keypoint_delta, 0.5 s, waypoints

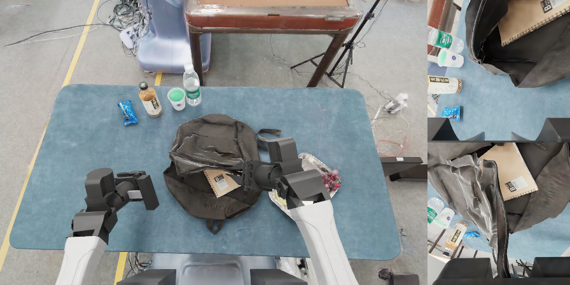R 39 629 179, -50 81 30, -15 26 -95, 11. L -260 728 190, 34 70 63, 22 60 -77, 34. Camera 885, -1 92 39, 100 1 0

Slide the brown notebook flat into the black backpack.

R500500500499503490502497510 L499505490502504494499500502
